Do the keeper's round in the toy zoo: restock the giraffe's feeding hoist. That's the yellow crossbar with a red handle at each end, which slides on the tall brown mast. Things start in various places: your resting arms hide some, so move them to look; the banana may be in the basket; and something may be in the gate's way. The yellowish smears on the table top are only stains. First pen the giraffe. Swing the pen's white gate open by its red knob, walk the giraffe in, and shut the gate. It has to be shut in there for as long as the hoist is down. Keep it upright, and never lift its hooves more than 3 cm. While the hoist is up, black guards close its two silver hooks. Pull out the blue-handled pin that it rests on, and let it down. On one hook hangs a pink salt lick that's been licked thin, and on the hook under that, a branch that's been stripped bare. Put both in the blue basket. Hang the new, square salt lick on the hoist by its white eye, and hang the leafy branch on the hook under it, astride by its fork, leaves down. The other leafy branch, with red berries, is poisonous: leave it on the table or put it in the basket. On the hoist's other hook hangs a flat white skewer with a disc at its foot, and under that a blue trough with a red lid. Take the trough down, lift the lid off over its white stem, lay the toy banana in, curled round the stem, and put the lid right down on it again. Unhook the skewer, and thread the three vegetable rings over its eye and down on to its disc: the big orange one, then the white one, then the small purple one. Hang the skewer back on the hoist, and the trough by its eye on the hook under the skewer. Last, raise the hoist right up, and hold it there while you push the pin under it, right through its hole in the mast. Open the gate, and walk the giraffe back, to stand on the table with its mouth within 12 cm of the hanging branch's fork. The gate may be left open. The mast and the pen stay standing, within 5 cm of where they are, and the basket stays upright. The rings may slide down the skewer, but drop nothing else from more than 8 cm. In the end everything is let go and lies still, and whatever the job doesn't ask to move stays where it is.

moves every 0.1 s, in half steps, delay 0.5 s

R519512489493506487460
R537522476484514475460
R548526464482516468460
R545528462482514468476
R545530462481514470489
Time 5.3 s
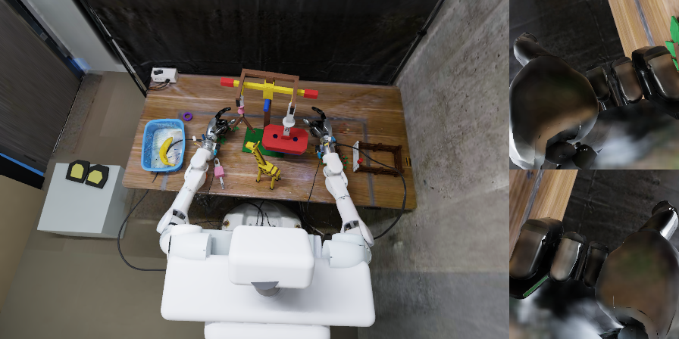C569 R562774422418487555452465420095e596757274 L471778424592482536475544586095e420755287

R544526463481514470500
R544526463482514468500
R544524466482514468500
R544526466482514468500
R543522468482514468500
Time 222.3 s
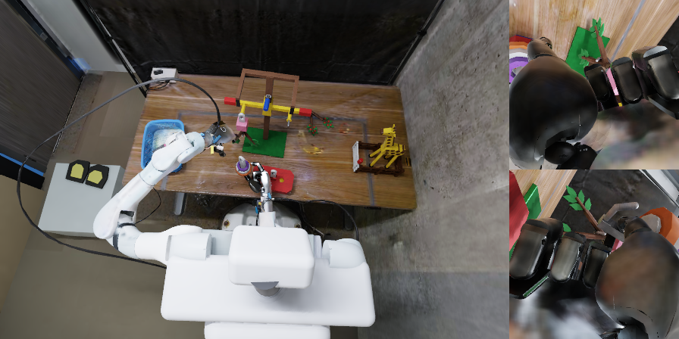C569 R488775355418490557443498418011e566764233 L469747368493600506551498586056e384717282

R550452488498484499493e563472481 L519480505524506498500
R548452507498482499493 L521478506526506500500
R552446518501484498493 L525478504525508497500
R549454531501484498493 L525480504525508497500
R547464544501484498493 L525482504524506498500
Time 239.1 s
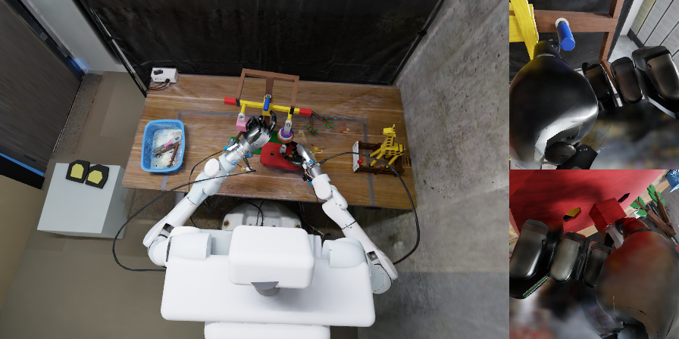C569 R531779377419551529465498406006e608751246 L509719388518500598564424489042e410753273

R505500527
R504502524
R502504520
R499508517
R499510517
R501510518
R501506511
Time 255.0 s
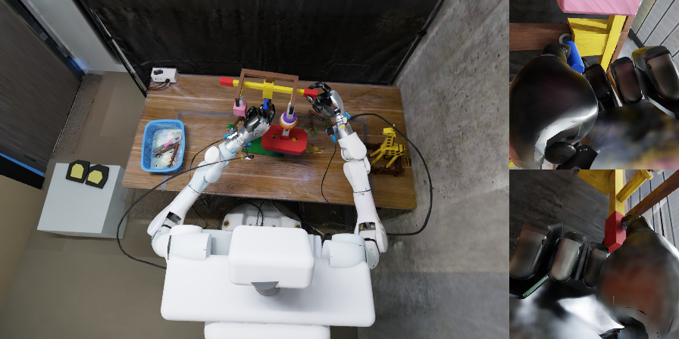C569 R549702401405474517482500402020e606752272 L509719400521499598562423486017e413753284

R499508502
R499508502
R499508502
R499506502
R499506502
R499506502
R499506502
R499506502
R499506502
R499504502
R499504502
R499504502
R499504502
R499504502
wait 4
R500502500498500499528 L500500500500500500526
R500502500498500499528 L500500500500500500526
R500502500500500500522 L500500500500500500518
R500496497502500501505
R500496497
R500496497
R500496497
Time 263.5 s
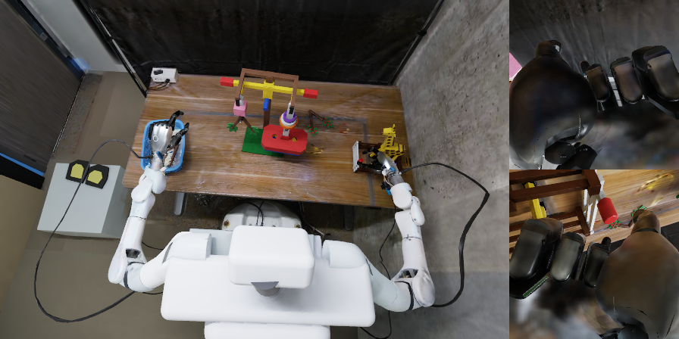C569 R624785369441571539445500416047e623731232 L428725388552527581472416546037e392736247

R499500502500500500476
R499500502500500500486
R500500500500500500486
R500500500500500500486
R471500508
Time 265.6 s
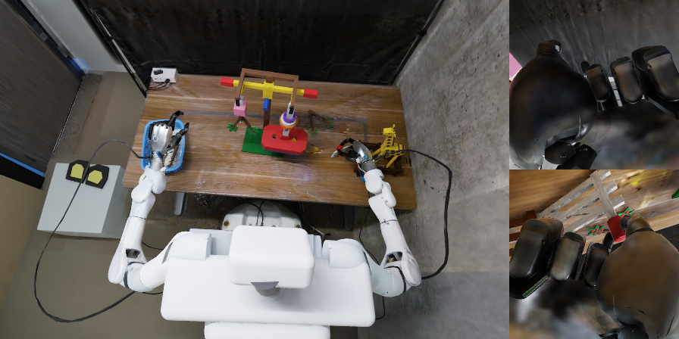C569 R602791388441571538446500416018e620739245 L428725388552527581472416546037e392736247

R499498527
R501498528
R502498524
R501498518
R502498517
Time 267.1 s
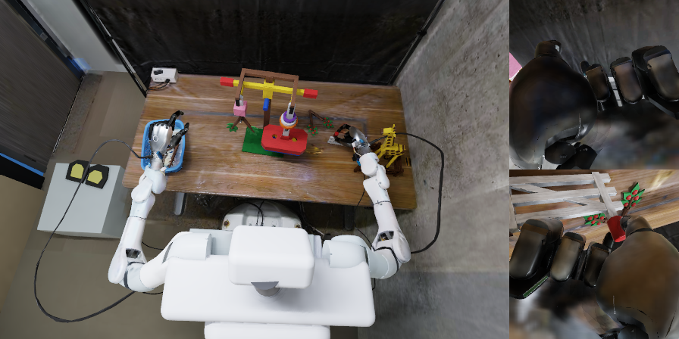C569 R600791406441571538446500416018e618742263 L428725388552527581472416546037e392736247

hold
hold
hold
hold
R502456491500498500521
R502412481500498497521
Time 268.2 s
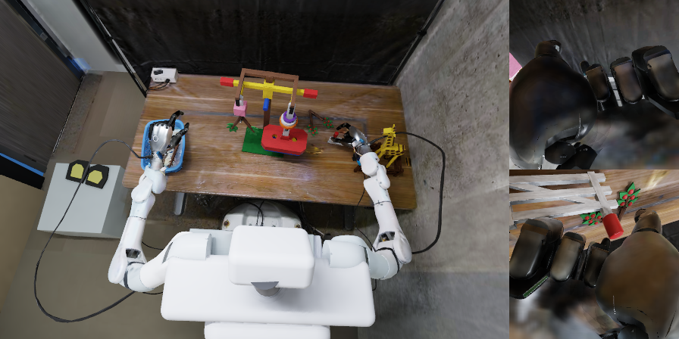C569 R599786405441571537446500416056e619741260 L428725388552527581472416546037e392736247

R521424412501496486500
R534422420501498486500
R545420426502498484500
R562418440502496481500
R571420449503496480500
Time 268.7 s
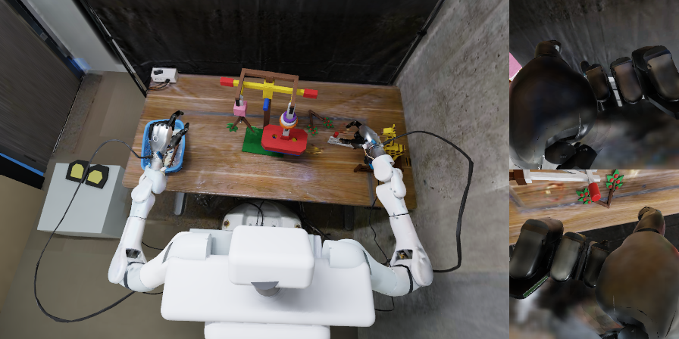C569 R601761389446575538449507414062e626731244 L428725388552527581472416546037e392736247

R590426466504498478500
R603434476504496478500
R602456493505498481500
R590472505506498482500
R579482509504498482500
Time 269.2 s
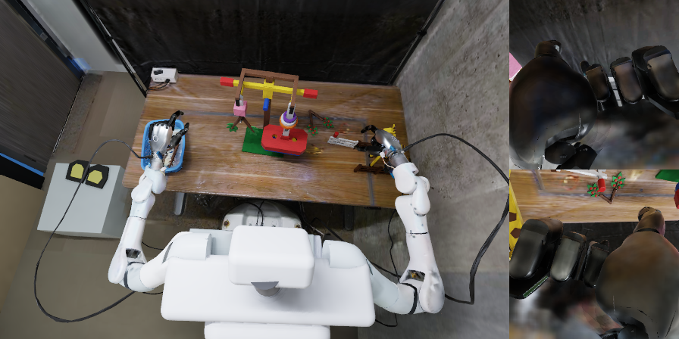C569 R610741371455581537456516412062e626724230 L428725388552527581472416546037e392736247

R551486507503500490500
R549496513503498490500
R559510518503494487500
R577516522502498484500
R549510515502500491500
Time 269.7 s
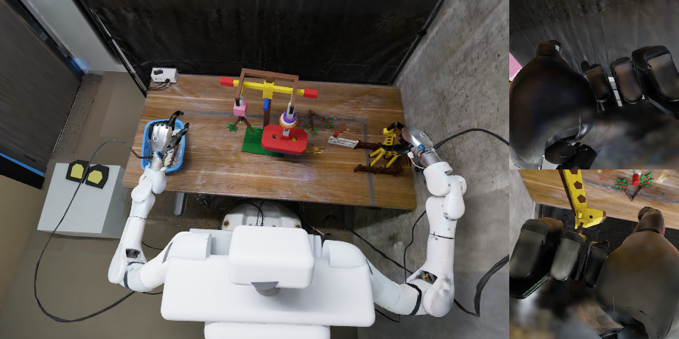C569 R631730368468587538463526411062e628720230 L428725388552527581472416546037e392736247

R539522515502498491500
R541538519504496485500
R554552522502496484500
R533532513501498493500
R525538510501498493500
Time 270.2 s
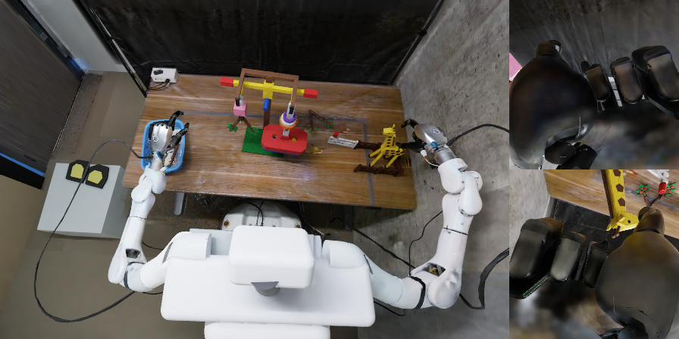C569 R645731371477589540469532410062e631716235 L428725388552527581472416546037e392736247

R521552512504496488500
R524568511501498488500
R515546507501498493500
R509534505502498494500
R508532506502498494500
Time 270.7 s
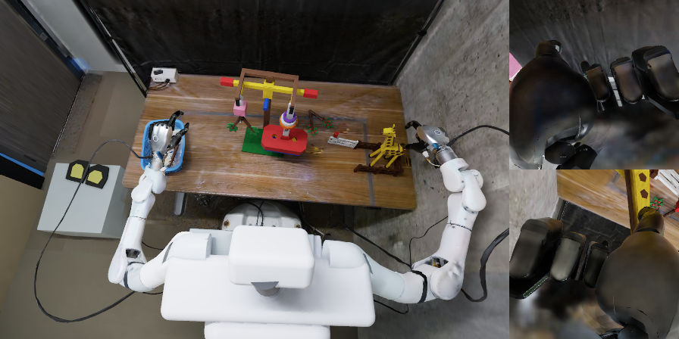C569 R654740375485590541475537410062e632715241 L428725388552527581472416546037e392736247

R508538503501498496500
R505530504501498496500
R505522504
R503516502500500497500
R504514501
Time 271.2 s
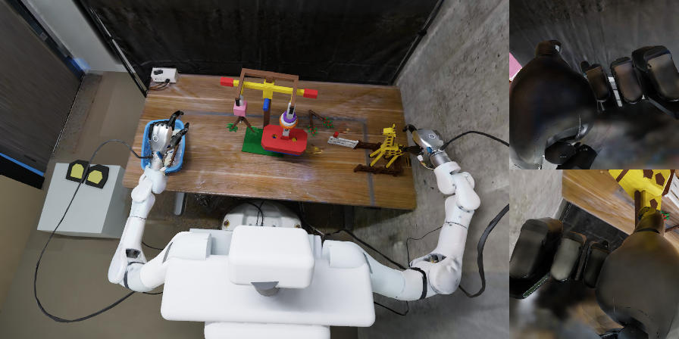C569 R658751377492590543481541411062e632715243 L428725388552527581472416546037e392736247

R503512502501500498500
R503514502502498497500e498512506
R503514502e497512508
R503508502
hold
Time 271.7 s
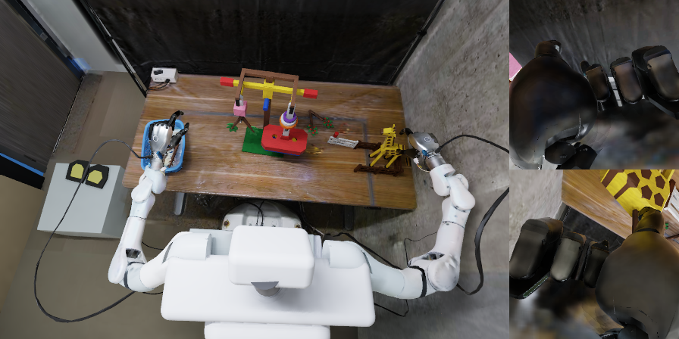C569 R659758377494590543483541410062e632716245 L428725388552527581472416546037e392736247

hold
hold
hold
R503526500
R504546501
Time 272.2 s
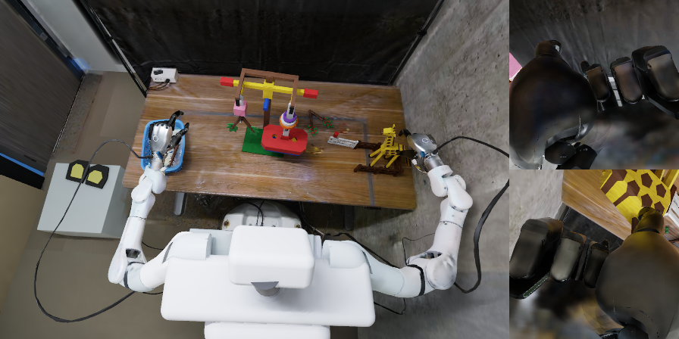C569 R659761378496590543485542411062e632718246 L428725388552527581472416546037e392736247

R503544500
R502534501
R502528501
R503530500
R500524500
R499518502
R499516502
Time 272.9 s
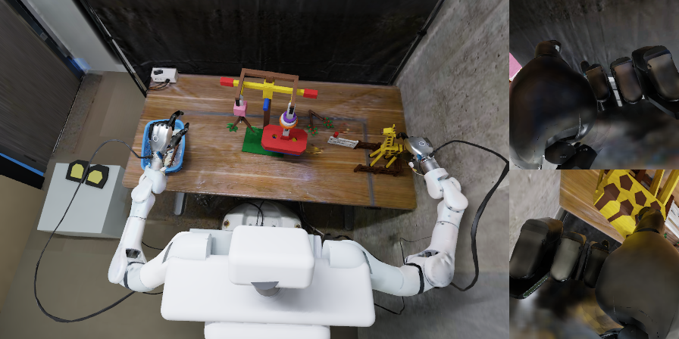C569 R660768378495590543484542411062e631719247 L428725388552527581472416546037e392736247

R502510501
R503504500498502499460
R502498501500502500460
R500500500500500500462
R500500500500500500462
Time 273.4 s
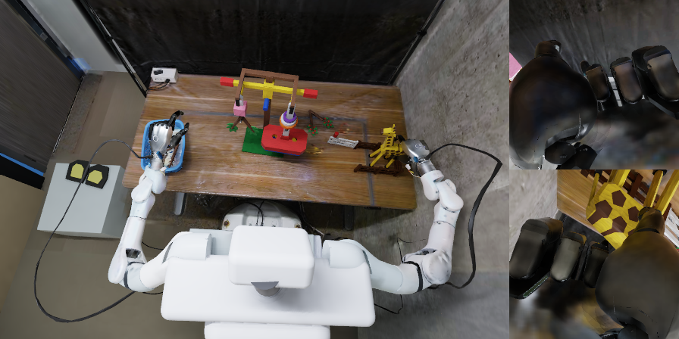C569 R660774378495590543485542411062e631721248 L428725388552527581472416546037e392736247

R500498500500500500462
R500490500
R500480500
R500480500
R500484503
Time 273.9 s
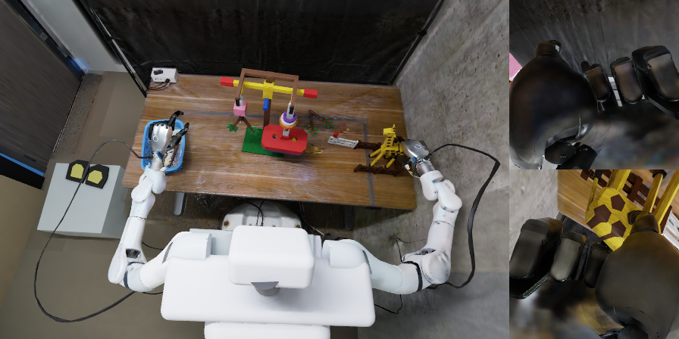C569 R660775378496590543484542411042e631721248 L428725388552527581472416546037e392736247

R499488504
R499490504
R499490504
R499490504
R500490503
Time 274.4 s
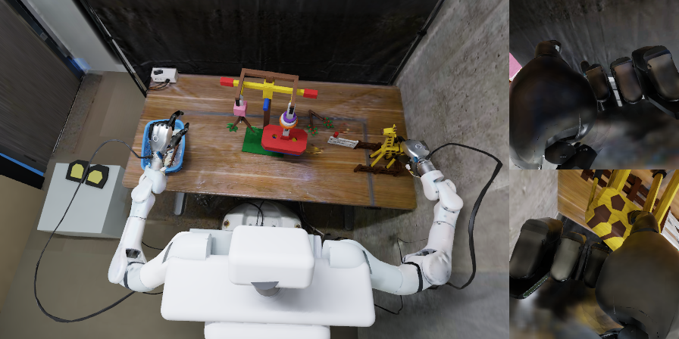C569 R660774377496591542484541410042e631721248 L428725388552527581472416546037e392736247

R500490503
R500492503
R500492503
R500492503
R500492503
R502492504
R500494503
R500496503
R500496503
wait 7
R470500502
R441500507
R428502505
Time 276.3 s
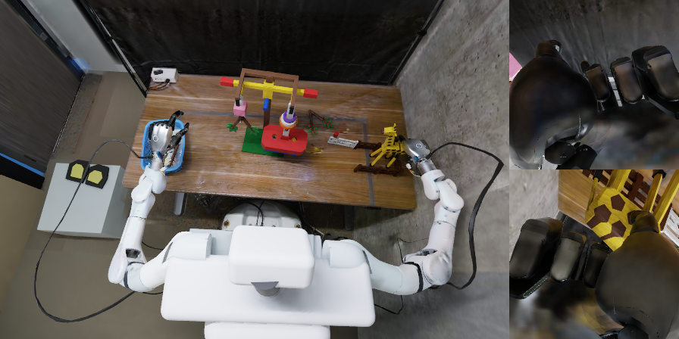C569 R660773378496590543484542411042e631721247 L428725388552527581472416546038e392736247

R429508500
R428506502
R430504501
R430504501
R429504503
R431506504
R428508502
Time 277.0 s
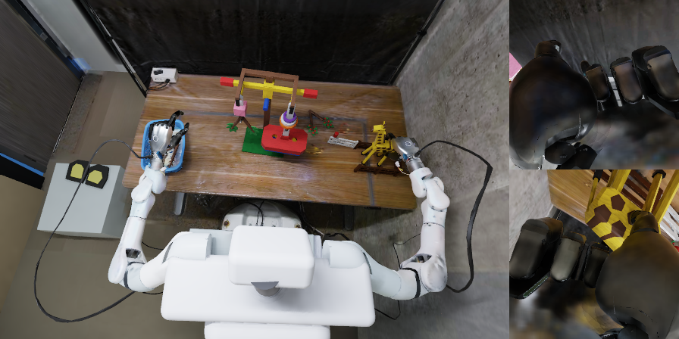C569 R648772380496590543483542411042e629724243 L428725388552527581472416546038e392736247

R426506500
R427506499
R429506490498496499490
R430506483
R428506482500496500490
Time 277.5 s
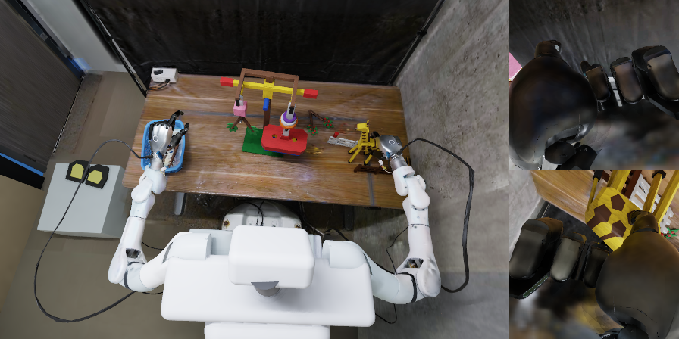C569 R631772382496590543484542411042e626728238 L428725388552527581472416546038e392736247

R430508473499494502490
R434508464
R432506460498496499490
R452506470
R453508469497494500490
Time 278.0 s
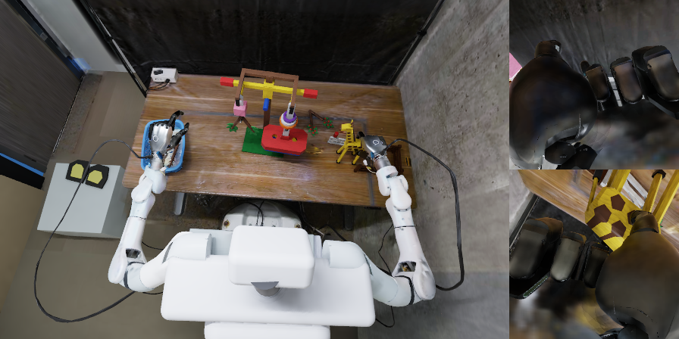C569 R615772381496590543485542411042e624730235 L428725388552527581472416546038e392736247

R450506461
R436504455500494500490
R452506465
R453508466
R446506462498498499490
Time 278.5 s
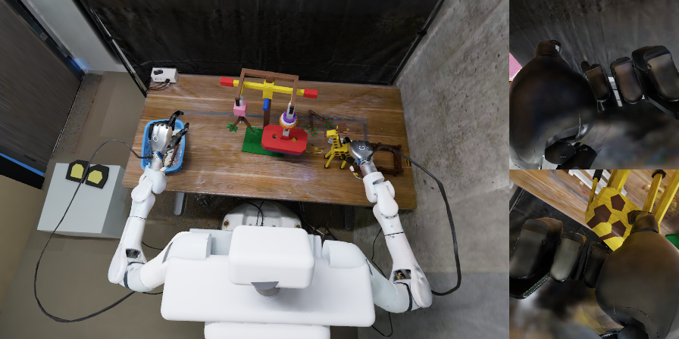C569 R600772375494590543488542410042e621732230 L428725388552527581472416546038e392736247

R428506456497494500490
R449506468
R451504472500496500490
R444504471
R424504464499496502490
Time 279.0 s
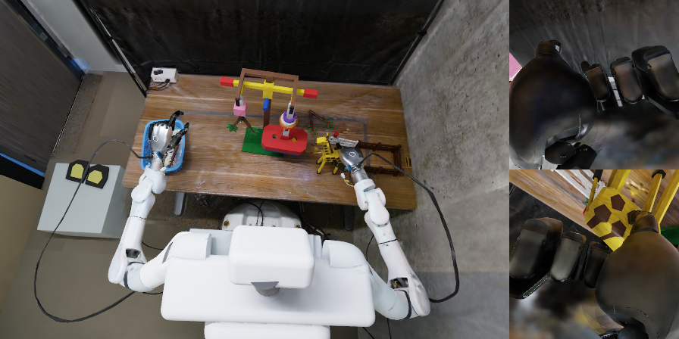C569 R588772367493590543490543410042e619732223 L428725388552527581472416546038e392736247

R447504474
R446502481
R441502482
R418500479500496500490
R443496486
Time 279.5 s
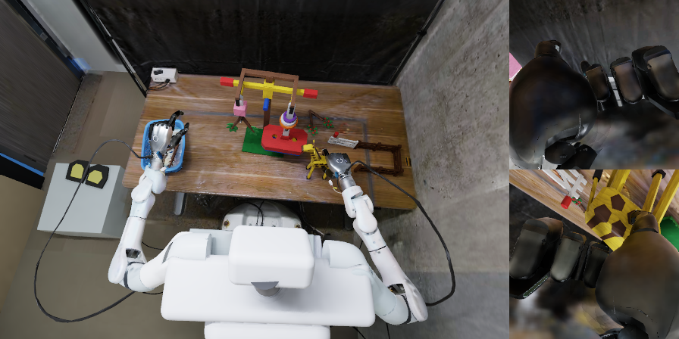C569 R574772360492590543493543410042e616733219 L428725388552527581472416546038e392736247

R447496494
R438496498
R417494493
R440492496
R442490503
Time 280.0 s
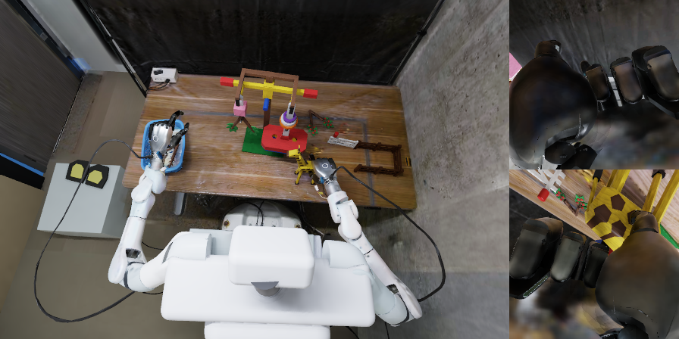C569 R560773355491590542495541409042e613736220 L428725388552527581472416546038e392736247

R437494506502504501490
R417492506
R436492503
R440490509
R436494511502504501490
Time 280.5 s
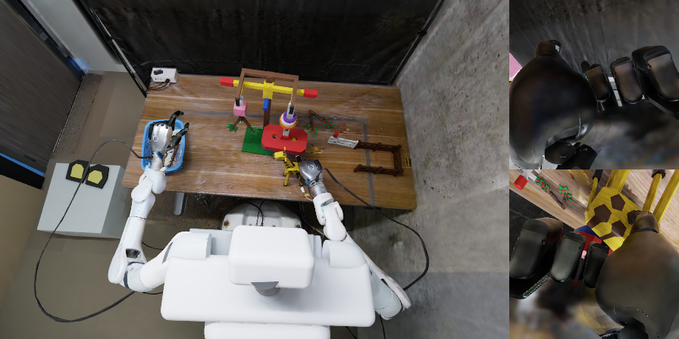C569 R547773354492591541495541409042e609744224 L428725388552527581472416546038e392736247

R419494510500504503490
R438492508
R442490513503506502490
R438492518503510500490
R415494517500510503490
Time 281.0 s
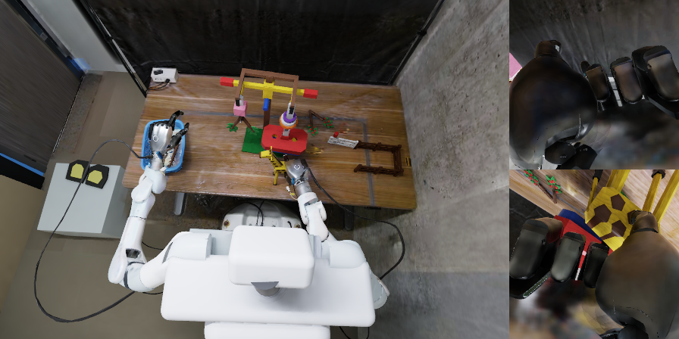C569 R532773355493591542494541409042e597754230 L428725388552527581472416546038e392736247

R439492513499506504490
R446490524500510503490e428514530
R450492535502514501490
R456490524502508504490e449508533 Le500500500
R464490520500508503490
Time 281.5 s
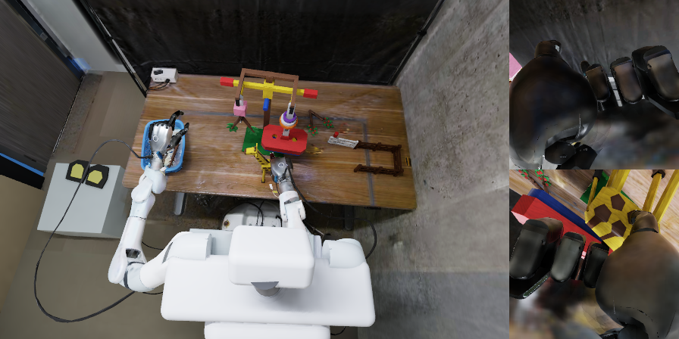C569 R517774357496590543489542410042e579763235 L428725388552527581472416546038e392736247

R482492514501506498490e478504528 Le500500500
R477492510502504501490
R487492520503506500490
R486494527502508501490
R490492520502506501490e482500526 Le500500500
